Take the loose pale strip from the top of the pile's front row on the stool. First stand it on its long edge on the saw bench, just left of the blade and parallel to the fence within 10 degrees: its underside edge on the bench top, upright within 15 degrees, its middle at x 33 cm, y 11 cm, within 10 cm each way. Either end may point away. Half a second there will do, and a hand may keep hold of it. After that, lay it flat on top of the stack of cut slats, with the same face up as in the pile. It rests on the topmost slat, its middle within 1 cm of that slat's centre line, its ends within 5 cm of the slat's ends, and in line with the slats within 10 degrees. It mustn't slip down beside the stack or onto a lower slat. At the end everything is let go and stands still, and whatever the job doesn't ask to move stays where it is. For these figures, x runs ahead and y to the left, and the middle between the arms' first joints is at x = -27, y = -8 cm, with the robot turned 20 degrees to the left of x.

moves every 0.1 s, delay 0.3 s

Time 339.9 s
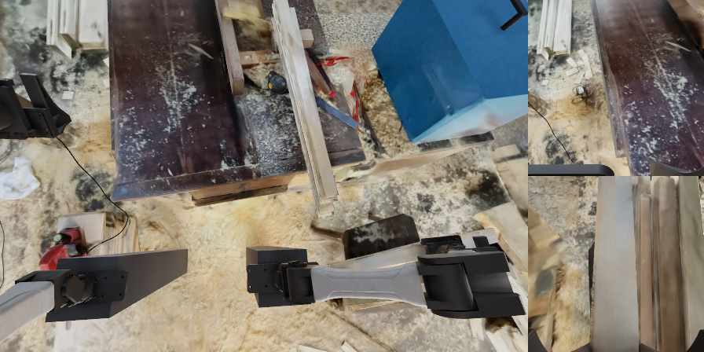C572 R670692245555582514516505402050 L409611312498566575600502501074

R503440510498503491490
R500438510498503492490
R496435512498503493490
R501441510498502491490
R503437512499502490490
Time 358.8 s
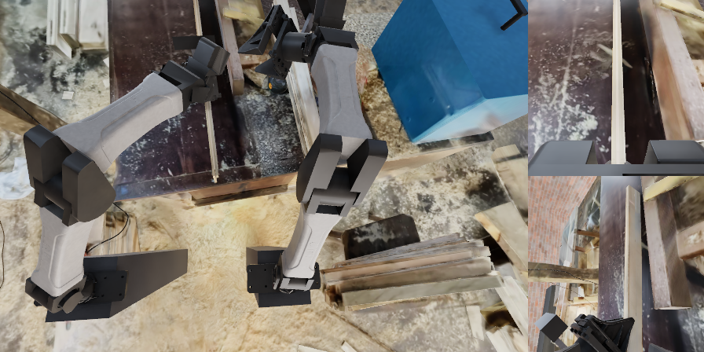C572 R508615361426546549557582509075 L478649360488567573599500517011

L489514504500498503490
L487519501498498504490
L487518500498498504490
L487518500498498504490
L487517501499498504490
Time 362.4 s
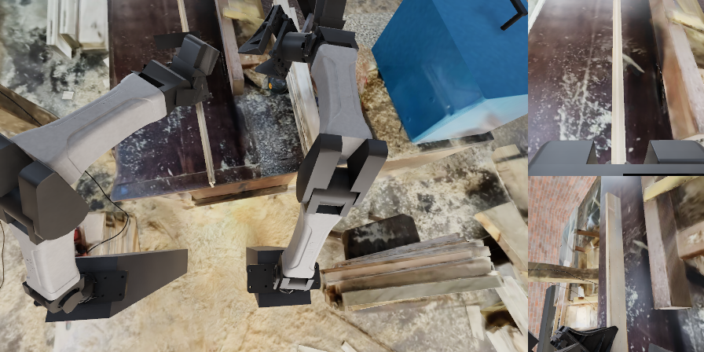C572 R508615361426546549557582509075 L473640354485566574597496523011

L531434493512504484490
L535425483513503479490
L533428484513503480490
L532429486513504482490
L529433492512504484490
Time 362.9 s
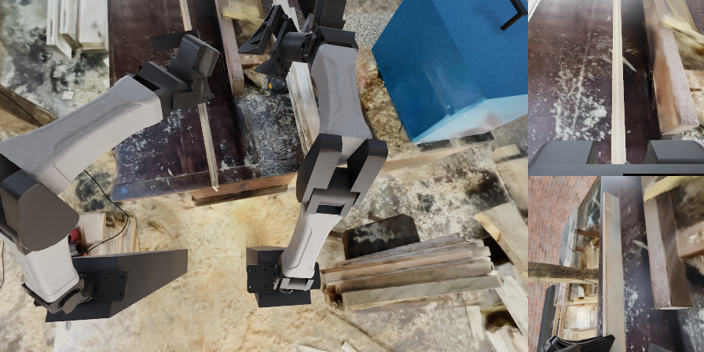C572 R508615361426546549557582509075 L475637351489566575597491522011

L537438486511504480490
L547438478511503475490
L545438479511504477490
L539437483511504480490
L536436485511504480490
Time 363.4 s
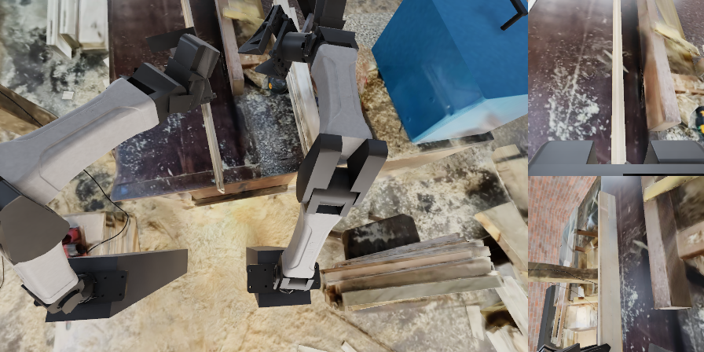C572 R508615361426546549557582509075 L479633348494564576595482523011

L541438482511503478490
L538439484510503479490
L544440481510504478490
L537440485510504481490
L537440485509503480490
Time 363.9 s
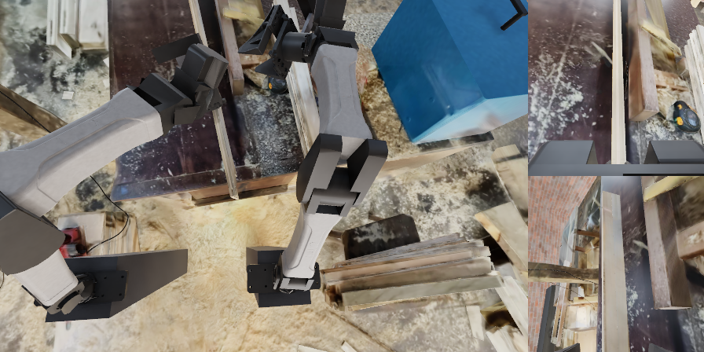C572 R508615361426546549557582509075 L487631343500563577593471523011

L538440484509503480490
L539440484509503479490
L539440485510504480490
L536441487509504482490
L532443488508504484490
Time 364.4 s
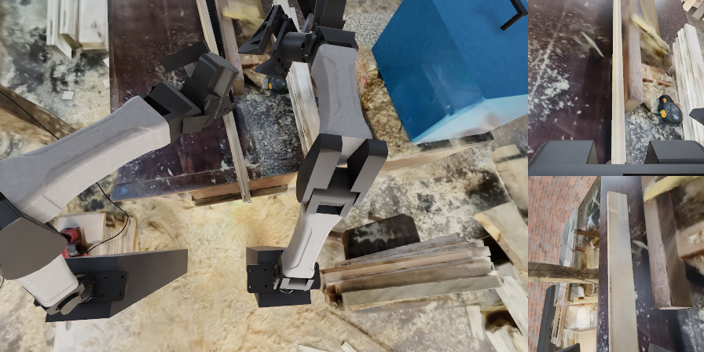C572 R508615361426546549557582509075 L493631341505563578590464524011

L531444489508504484490
L532443489508504484490
L534443489508504484490
L534443490508504484490
L532443492508504485490
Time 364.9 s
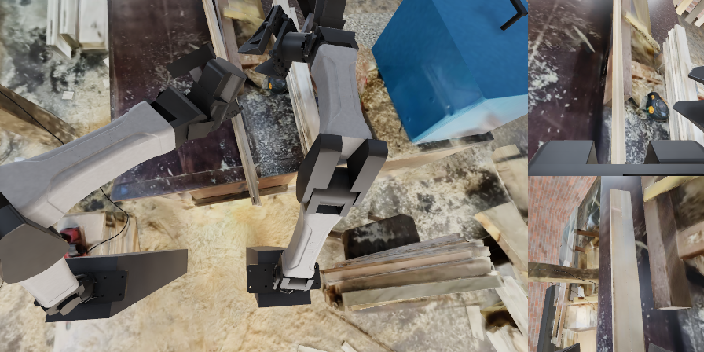C572 R508615361426546549557582509075 L499630339508561579588458523011

L529444494508504486490
L527444495508504486490
L526446495508504487490
L526447494508504487490
L526447494508504487490
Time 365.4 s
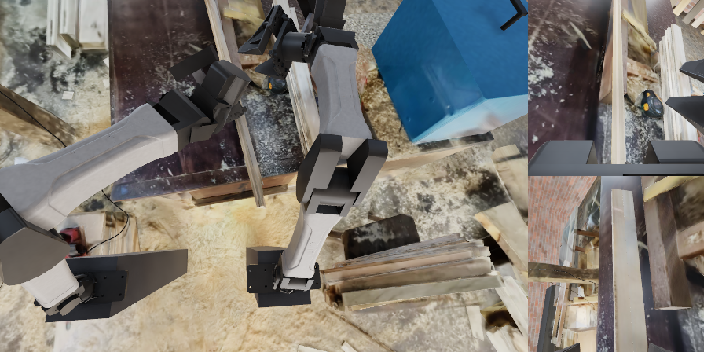C572 R508615361426546549557582509075 L501629337510561579586456524011

L523450495508504488490
L516457496506503490490
L507466499505502493490
L500475501504500495490
L498485501503500498490
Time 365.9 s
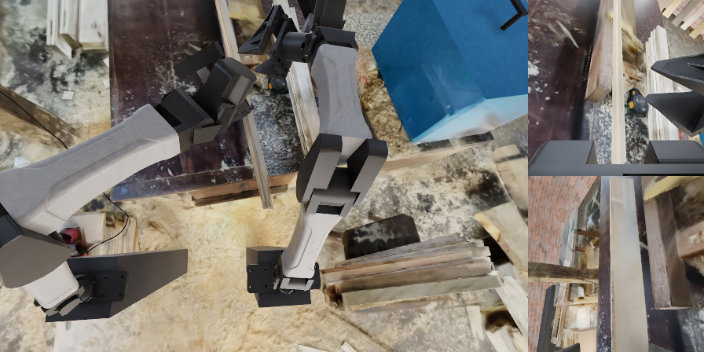C572 R508615361426546549557582509075 L506625336515558580585451520011

L498495502
L498502502
L499505502
L499505501
L500505501
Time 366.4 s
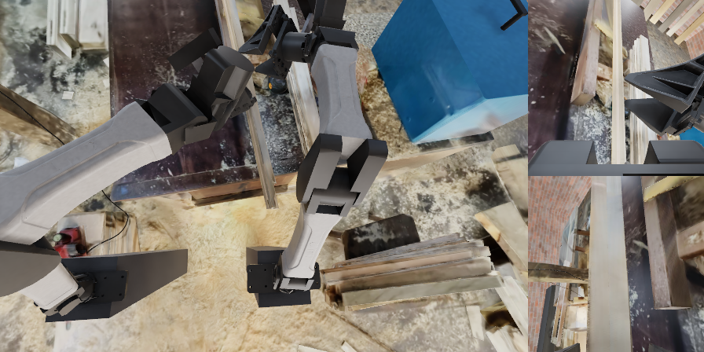C572 R508615361426546549557582509075 L508615336520553582581444516011

L500505500
L500505500
L499505500
L499505500
L499505500
L500505500
L500505500
L500505500
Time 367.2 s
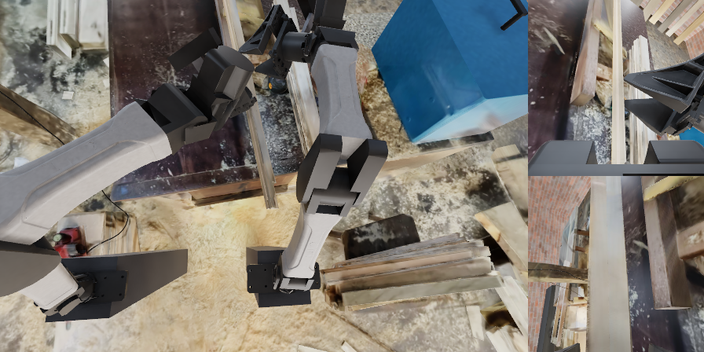C572 R508615361426546549557582509075 L508615336520553582581444516011

L499505500
R495500499 L499504500
R492501499499501501500 L500504500
R491501498 L500505500
R490505496 L500504500
R490508494 L499504500
R490510493 L500504500
R492506493 L500504500
R493504493 L500504500
